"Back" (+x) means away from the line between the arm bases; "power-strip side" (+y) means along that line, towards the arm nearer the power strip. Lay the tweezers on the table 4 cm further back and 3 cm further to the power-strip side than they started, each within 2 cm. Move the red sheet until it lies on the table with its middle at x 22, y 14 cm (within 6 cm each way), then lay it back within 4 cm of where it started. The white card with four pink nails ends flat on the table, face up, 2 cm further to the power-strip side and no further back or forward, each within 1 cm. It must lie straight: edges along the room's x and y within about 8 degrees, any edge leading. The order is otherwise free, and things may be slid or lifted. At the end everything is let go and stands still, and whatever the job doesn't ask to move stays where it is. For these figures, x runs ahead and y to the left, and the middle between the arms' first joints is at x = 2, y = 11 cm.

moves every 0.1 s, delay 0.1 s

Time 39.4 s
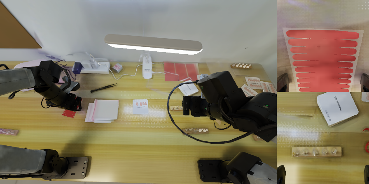C563 R553616298499587549600499503093 L420641302500600494598499480084

L492442503
L488436499
L483438492
L480440487
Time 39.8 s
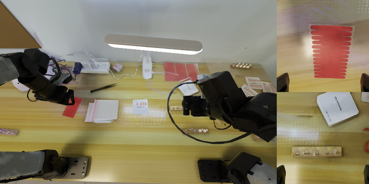C563 R553616298499587549600499503093 L416624305499600499598501481084

L480448485497502499500
L481453485498503499500
L490468488498503499500
L498479491499503499500
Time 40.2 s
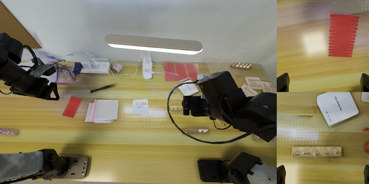C563 R553616298499587549600499503093 L408611303499600498598500482084

L503487493500503500500
L503489496
L502489499
L502489500
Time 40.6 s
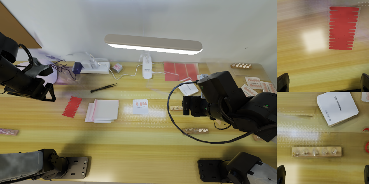C563 R553616298499587549600499503093 L409610301500600495598499480084

L502490501
L501493502
L500497502
hold
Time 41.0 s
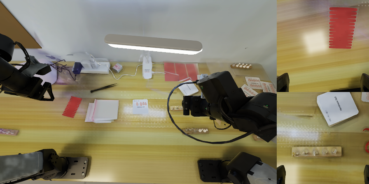C563 R553616298499587549600499503093 L409608301499600497598500480084

hold
hold
hold
hold
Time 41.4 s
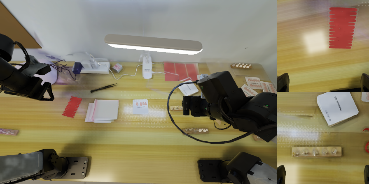C563 R553616298499587549600499503093 L408608301499600497598500480084

hold
hold
hold
hold
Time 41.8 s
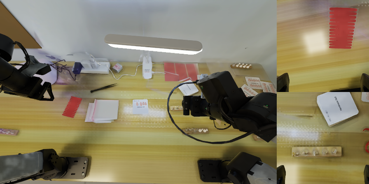C563 R553616298499587549600499503093 L408608301499600497598500480084

hold
hold
hold
hold
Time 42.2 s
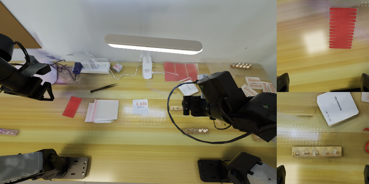C563 R553616298499587549600499503093 L408608301499600497598500480084

done
